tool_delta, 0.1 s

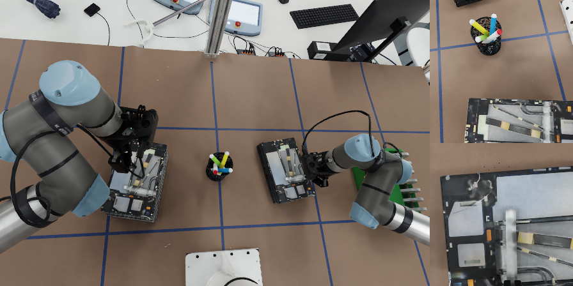R 513 894 256, 0 100 1, -19 -1 98, 8. L -95 684 238, 26 97 -3, -12 0 -99, 88. Camera 980, 16 92 37, 99 -17 0

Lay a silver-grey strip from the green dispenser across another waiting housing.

R502499504500500499492 L500500500
